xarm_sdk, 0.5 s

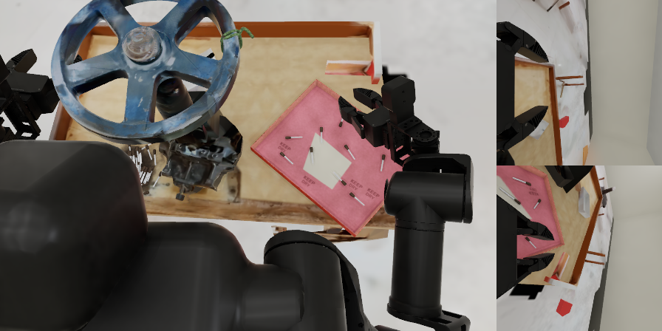R 448 -362 80, 76 44 -48, 51 -86 1, 31. L 479 230 224, 95 -13 -28, -15 -99 -2, 94. Camera -1 -201 854, 35 7 -93, 2 -100 -7
right.set_servo_cartesian([448.0, -362.3, 79.9, 179.2, -61.4, 31.1])
right.set_gripper_position(281)
left.set_servo_cartesian([479.2, 230.2, 224.4, -176.0, -73.5, -12.2])
left.set_gripper_position(850)

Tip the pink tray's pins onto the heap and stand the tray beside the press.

right.set_servo_cartesian([431.6, -399.8, 66.3, 178.8, -51.4, 41.3])
right.set_gripper_position(261)
